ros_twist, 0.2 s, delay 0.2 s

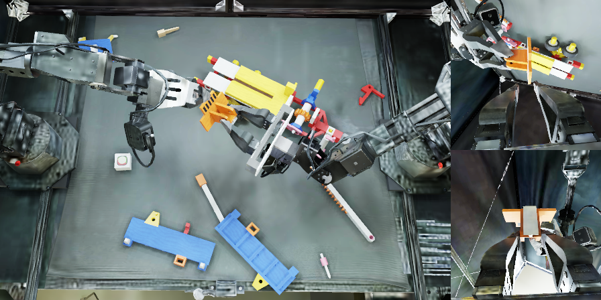R 0 -2 228, 51 86 -1, -86 51 5, 26. L 23 55 270, 17 -63 -76, 39 75 -53, 21. Camera -362 5 993, 35 0 -93, 1 -100 0

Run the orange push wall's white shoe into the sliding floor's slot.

right_twist: {linear: {x: 0.000, y: 0.000, z: 0.000}, angular: {x: 0.00, y: 0.00, z: 0.00}}
right_gripper: {position: 0.000}
left_twist: {linear: {x: 0.005, y: -0.020, z: -0.022}, angular: {x: 0.00, y: 0.00, z: 0.00}}
left_gripper: {position: 0.021}
